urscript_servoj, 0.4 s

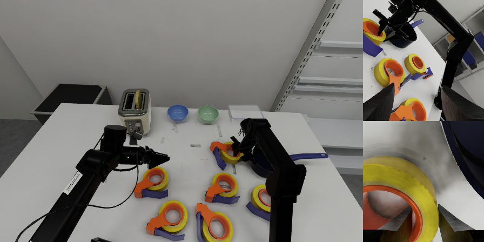R joints 6 133 123 -84 -8 66, 429 -240 33, -4 14 -99, -86 -50 -4, 28. L joints -12 69 73 -39 60 -13, 260 99 282, 19 -93 -30, -61 -36 71, 50. Camera -65 38 802, 70 2 -72, 4 -100 2
servoj([0.1095, 2.3178, 2.1527, -1.4655, -0.1454, 1.1528]) # right
rq_move(174) # right
servoj([-0.2108, 1.2020, 1.2762, -0.6871, 1.0468, -0.2184]) # left
rq_move(110) # left

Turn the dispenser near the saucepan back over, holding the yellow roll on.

servoj([0.1134, 2.3171, 2.1594, -1.4748, -0.1209, 1.1929]) # right
rq_move(127) # right
servoj([-0.2109, 1.2040, 1.2549, -0.7155, 0.9925, -0.1429]) # left
rq_move(112) # left
